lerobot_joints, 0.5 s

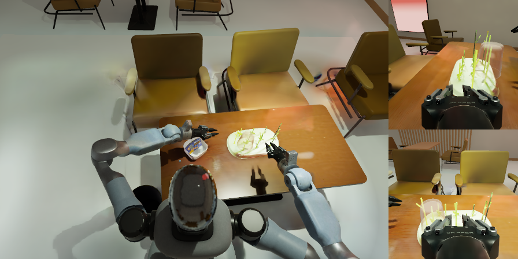R joints -151 30 121 132 93 -26 6, 432 -403 214, 87 11 -48, 13 -99 0, 23. L joints 151 57 -104 -90 -83 5 13, 566 -146 121, 30 -87 -39, -95 -33 0, 23. Camera -174 7 1234, 56 -1 -83, 0 -100 1
{"right_j1.pos": -151.2, "right_j2.pos": 30.2, "right_j3.pos": 121.2, "right_j4.pos": 132.4, "right_j5.pos": 93.5, "right_j6.pos": -26.5, "right_j7.pos": 6.4, "right_grip.pos": 22, "left_j1.pos": 150.6, "left_j2.pos": 57.0, "left_j3.pos": -104.3, "left_j4.pos": -89.9, "left_j5.pos": -82.9, "left_j6.pos": 5.4, "left_j7.pos": 12.5, "left_grip.pos": 22}

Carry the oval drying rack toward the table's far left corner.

{"right_j1.pos": -150.9, "right_j2.pos": 28.7, "right_j3.pos": 120.8, "right_j4.pos": 132.7, "right_j5.pos": 94.8, "right_j6.pos": -25.4, "right_j7.pos": 9.6, "right_grip.pos": 22, "left_j1.pos": 150.7, "left_j2.pos": 62.5, "left_j3.pos": -103.2, "left_j4.pos": -83.4, "left_j5.pos": -83.5, "left_j6.pos": 2.9, "left_j7.pos": 15.9, "left_grip.pos": 22}
